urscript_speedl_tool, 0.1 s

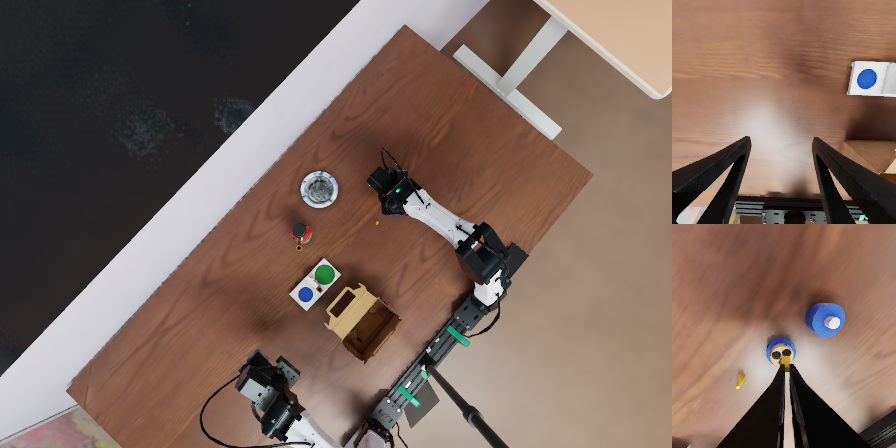R 181 1281 235, 12 99 11, 99 -13 4, 6. L -170 1162 -236, -19 97 16, 67 1 74, 61. Camera 1345, -1 99 13, 100 1 0

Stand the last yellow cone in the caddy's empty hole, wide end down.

speedl(in_tool([0.001, 0.001, -0.006, 0.00, 0.00, 0.00]), a=5) # right
rq_move(247) # right
speedl(in_tool([0.000, 0.000, 0.000, 0.00, 0.00, 0.00]), a=5) # left
rq_move(92) # left
